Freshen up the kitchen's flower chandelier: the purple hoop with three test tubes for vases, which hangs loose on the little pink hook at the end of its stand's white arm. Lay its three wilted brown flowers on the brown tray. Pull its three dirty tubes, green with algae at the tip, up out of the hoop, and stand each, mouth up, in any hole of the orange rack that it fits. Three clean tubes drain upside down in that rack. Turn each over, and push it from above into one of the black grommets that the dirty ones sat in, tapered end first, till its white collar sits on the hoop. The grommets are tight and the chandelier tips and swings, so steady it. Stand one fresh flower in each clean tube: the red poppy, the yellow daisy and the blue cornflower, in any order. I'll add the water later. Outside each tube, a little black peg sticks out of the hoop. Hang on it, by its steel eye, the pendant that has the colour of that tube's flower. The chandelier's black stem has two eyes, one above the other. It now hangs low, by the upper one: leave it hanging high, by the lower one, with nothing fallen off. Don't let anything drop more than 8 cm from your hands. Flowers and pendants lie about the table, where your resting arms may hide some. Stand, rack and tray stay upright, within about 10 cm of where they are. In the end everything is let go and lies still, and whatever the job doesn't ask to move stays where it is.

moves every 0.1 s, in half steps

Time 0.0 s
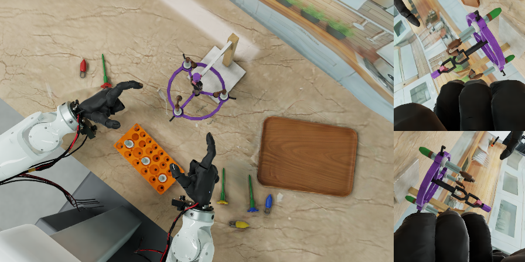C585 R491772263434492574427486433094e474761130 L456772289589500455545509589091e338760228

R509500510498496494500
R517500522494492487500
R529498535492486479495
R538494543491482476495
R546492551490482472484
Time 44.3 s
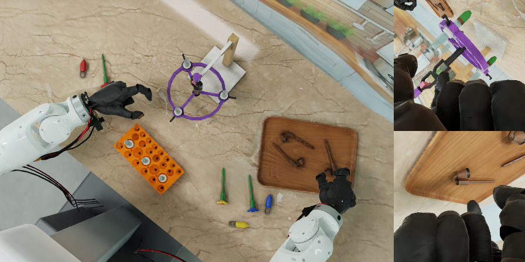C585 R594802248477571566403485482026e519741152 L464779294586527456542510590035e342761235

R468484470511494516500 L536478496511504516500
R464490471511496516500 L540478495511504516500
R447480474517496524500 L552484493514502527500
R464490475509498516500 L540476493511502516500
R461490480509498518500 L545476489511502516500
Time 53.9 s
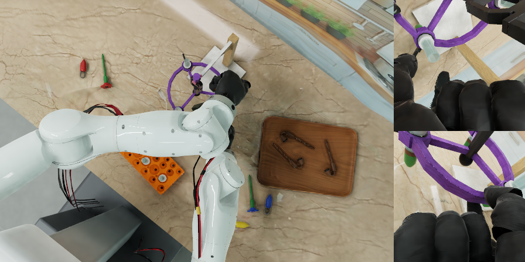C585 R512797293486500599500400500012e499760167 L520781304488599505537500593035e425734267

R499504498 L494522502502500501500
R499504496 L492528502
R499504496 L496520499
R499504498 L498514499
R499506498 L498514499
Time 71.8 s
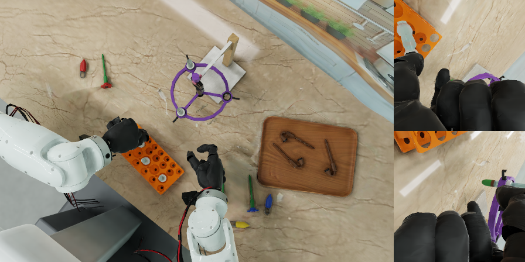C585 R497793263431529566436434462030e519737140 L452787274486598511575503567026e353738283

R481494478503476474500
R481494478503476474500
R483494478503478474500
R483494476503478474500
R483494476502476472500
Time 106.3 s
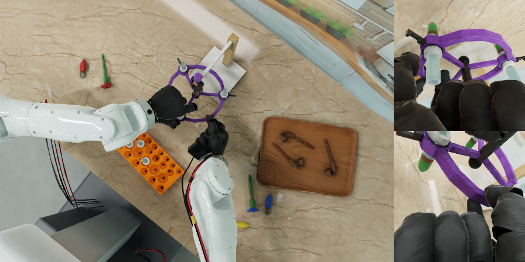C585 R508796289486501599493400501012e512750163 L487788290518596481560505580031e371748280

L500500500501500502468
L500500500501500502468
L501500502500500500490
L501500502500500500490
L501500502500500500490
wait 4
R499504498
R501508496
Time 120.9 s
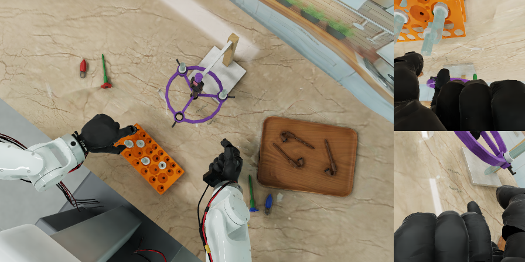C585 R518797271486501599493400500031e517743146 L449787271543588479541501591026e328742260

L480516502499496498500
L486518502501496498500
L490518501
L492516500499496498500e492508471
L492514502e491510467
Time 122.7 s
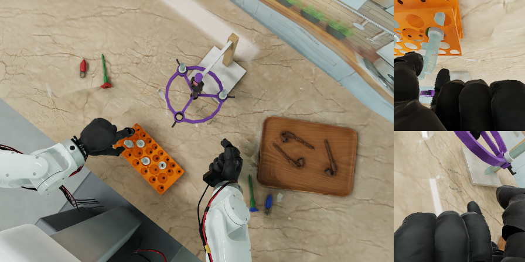C585 R518797271486501599493400500031e517743146 L447796271546587482537500593026e327745251

L508512498e506516477
L505516496
L505514496
L507512496
L506508498
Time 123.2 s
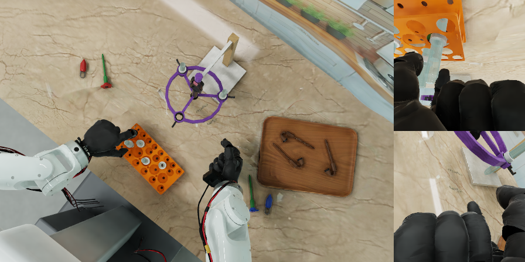C585 R518797271486501599493400500031e517743146 L448800270546587481537500593026e328748247

L504502499
hold
hold
hold
L502500499500500500472
L500500500500500500472
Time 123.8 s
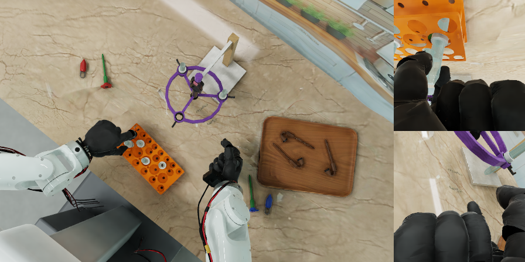C585 R518797271486501599493400500031e517742145 L449800270547586481537500593014e328749247

L500500500500500500489
L500500500500500500489
L498500501500500500489
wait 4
R489492491505502496500 L500486500
R480486481511502495500 L500470500
R462482463517500493500 L502446501
R456478450522500491500 L503430503
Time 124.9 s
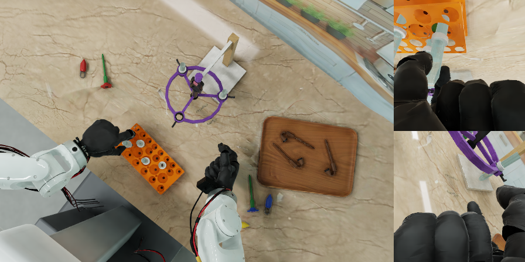C585 R514792267487491599488401489031e516741140 L448793270546587481537501593013e327747249

R464490463513500496500 L503448503e495496497
R465492460511500495500 L490454507495502491490e478480488
R459478453520502490500 L476452509486502487490
R461488459513500494500 L477462513491502492490
R457490458513498496500 L468488518488504487490
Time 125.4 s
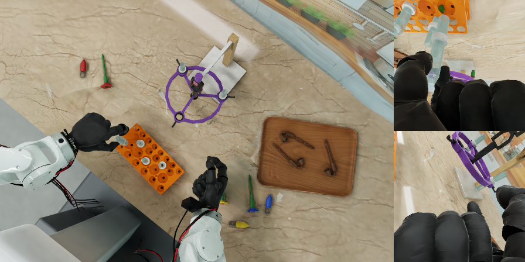C585 R507787257487477596480405474031e514736130 L446781271553580473540505592013e321739249

R456476455522500491500 L454504522481506478490
R463492465512500497500 L459514522489502491490
R472494498506500498500 L458520520487502491490
R478478523509500495500 L458514520478504481490
R481482520508500500500 L448520528475502484490
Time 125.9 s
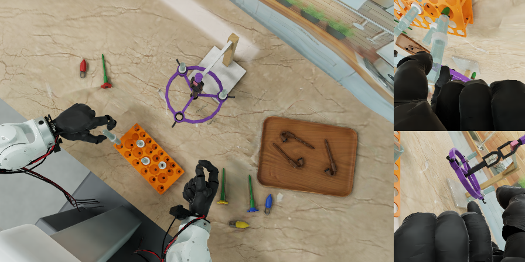C585 R500783255486467593475410464031e512737127 L436782276564563457545514588013e313728246

R490492507 L453512526473502485490
R496500501 L467494522471502487490
L479480521470500490490
L498462513469498494490
L509452508466498499490
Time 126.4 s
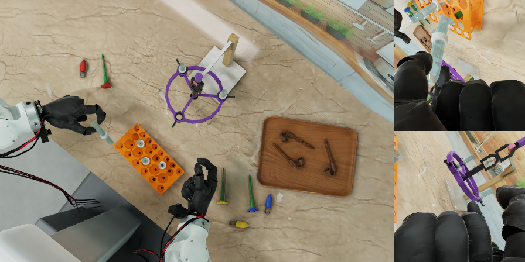C585 R499782255487465593476410463031e512737128 L431777280570541441547535581013e311723246

L530442502467498501490
L542442500470496505490
L531460499486500502490
L539470497487500504490
L555472495475496507490
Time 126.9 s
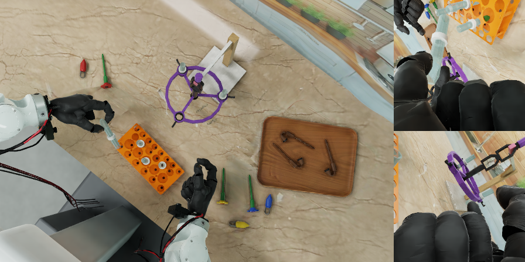C585 R499782255487465593476410463031e512738128 L440768280571529436542556571013e315725253

L551468496484498503490
L555480496488498503490
L567494495481496507490
L576488497483496505490
L579492498484496503490
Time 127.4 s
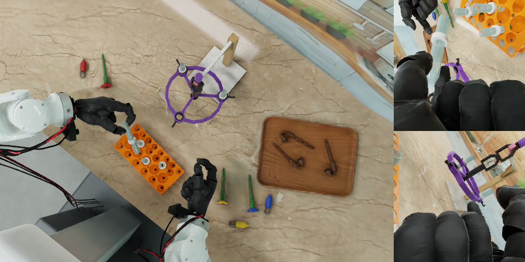C585 R499782255486465593476410463031e512738128 L455767278572523434534570562013e326736263

L580500496484496501490
L580506496484496503490
L549502496492498500490
L547504497492498500490
L560520497487496504490
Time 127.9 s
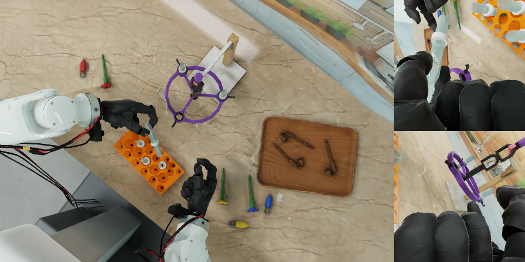C585 R499782255486465593476410463031e512738128 L469770277574518435529578555013e342749266

L574520495484496503490
L547508497492498500490e546514516
L541506498492498500490e538506516
L544514500490498503490
L547514497488496501490
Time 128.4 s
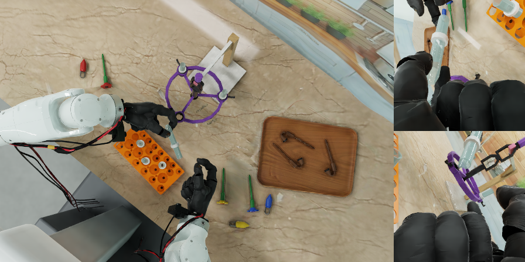C585 R499782255486465593476410463031e512738128 L482774277575513435526584547013e355755268

L541510497490496501490
L532508497492498500490
L520504498e517496514
L516502499494500500490e513492515
L516502504494498502490
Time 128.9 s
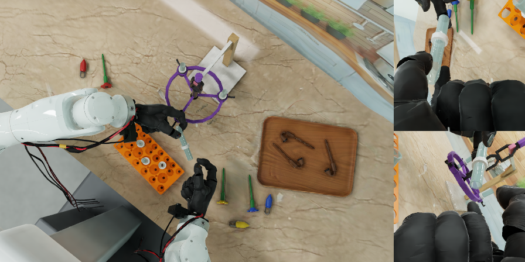C585 R499782255486465593476410463031e512738128 L488776277576509436525587542013e361756269

L517502501494498500490
L516500499493498498490
L516502499494498500490e512494511
L517500501494498500490e511492516
L509500504
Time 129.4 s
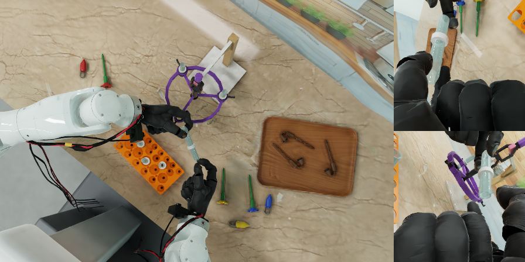C585 R499782255486465593476410463031e512738128 L492776277578505437524590537013e364756270

L504500501
hold
hold
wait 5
R496498509
R495496518502500501500
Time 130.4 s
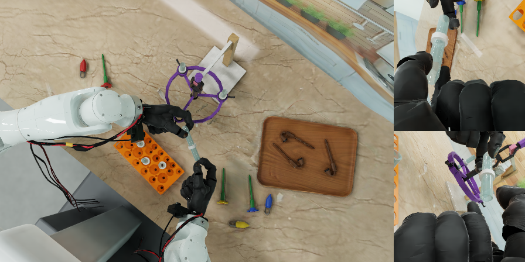C585 R499782257487465593476410463031e511738128 L492776277578505437524590537013e365756270

R495496520
R498498513
R499496511
R500496513
R498494515
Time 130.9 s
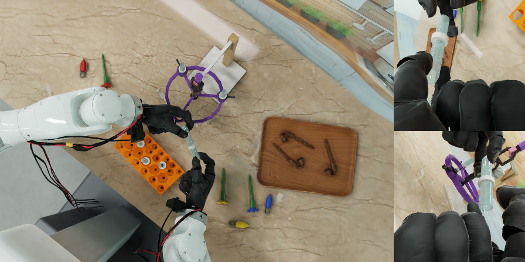C585 R498781260487464592476411462031e511741130 L492776277578505437524590537013e365756270

R498494515
R500494513
R502496506
hold
hold
hold
